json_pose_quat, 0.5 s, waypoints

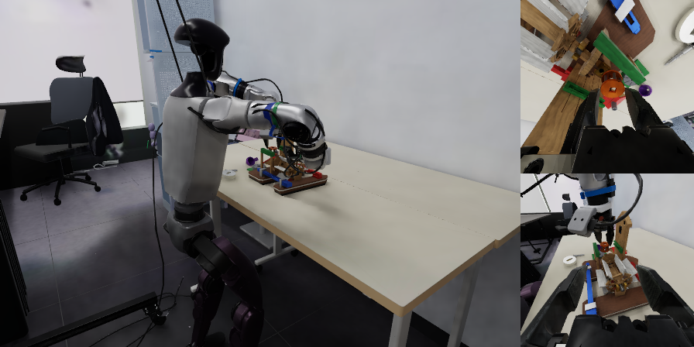R 281 -91 149, 31 94 -14, 95 -32 -1, 67. L 324 77 115, 16 14 -98, -62 79 1, 34. Camera -405 -848 424, 55 76 -33, 81 -59 0
{"right": {"position": [0.281, -0.091, 0.149], "rotation": [0.386, -0.614, -0.439, -0.530], "gripper": 0.067}, "left": {"position": [0.324, 0.077, 0.115], "rotation": [0.101, -0.324, 0.940, 0.040], "gripper": 0.034}}

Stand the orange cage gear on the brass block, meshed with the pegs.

{"right": {"rotation": [0.385, -0.616, -0.440, -0.528], "gripper": 0.068}, "left": {"position": [0.331, 0.075, 0.107], "rotation": [0.111, -0.329, 0.937, 0.038], "gripper": 0.021}}
